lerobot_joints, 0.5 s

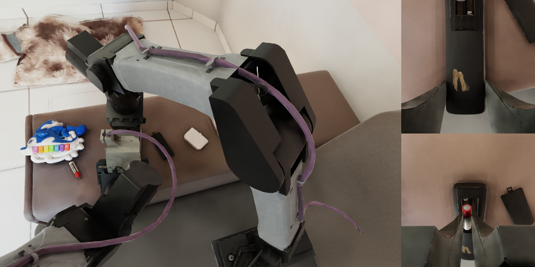R joints 36 121 92 -52 9 47, 338 11 48, 23 -3 -97, -21 -98 -2, 10. L joints -55 83 24 8 -29 -31, 222 33 19, 72 -17 -67, -22 -98 1, 46. Camera 55 1 586, 38 -26 -89, -29 -95 16
{"right_j1.pos": 35.8, "right_j2.pos": 120.6, "right_j3.pos": 92.1, "right_j4.pos": -52.0, "right_j5.pos": 9.3, "right_j6.pos": 47.3, "right_grip.pos": 11, "left_j1.pos": -54.6, "left_j2.pos": 82.7, "left_j3.pos": 24.4, "left_j4.pos": 7.5, "left_j5.pos": -29.1, "left_j6.pos": -31.5, "left_grip.pos": 53}

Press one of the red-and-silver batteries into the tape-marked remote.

{"right_j1.pos": 37.3, "right_j2.pos": 120.4, "right_j3.pos": 89.0, "right_j4.pos": -48.7, "right_j5.pos": 12.2, "right_j6.pos": 48.8, "right_grip.pos": 0, "left_j1.pos": -54.7, "left_j2.pos": 82.9, "left_j3.pos": 23.9, "left_j4.pos": 8.3, "left_j5.pos": -29.1, "left_j6.pos": -31.4, "left_grip.pos": 0}
